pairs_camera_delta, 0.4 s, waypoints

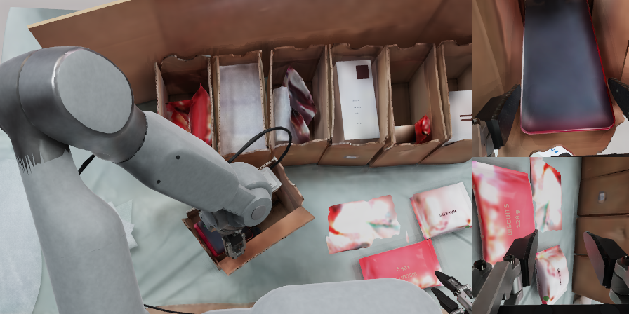R 389 243 1092, -44 -48 76, -9 -81 -57, 45. L -41 156 1132, -18 35 92, 57 80 -19, 77. Camera 1275, 0 -25 -97

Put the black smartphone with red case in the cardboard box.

R: position x=+0 y=+0 z=+0 grip=+1 | L: position x=+0 y=+2 z=+8 rotation rx=+0.0 ry=+0.0 rz=+0.1 grip=-41
